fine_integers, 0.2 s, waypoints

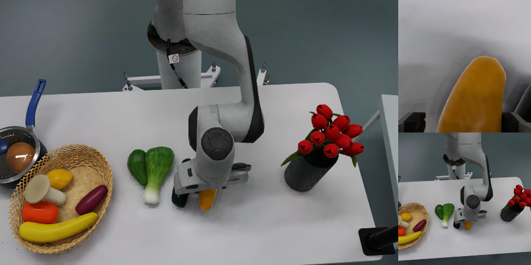R 583 310 38, 2 -1 -100, 47 -88 2, 70. Camera 894 368 967, -45 -13 -88, -30 96 1
58299,30978,3843,30280,7648,212,6965

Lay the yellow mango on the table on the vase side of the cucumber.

58309,30934,3924,30268,7660,196,6966
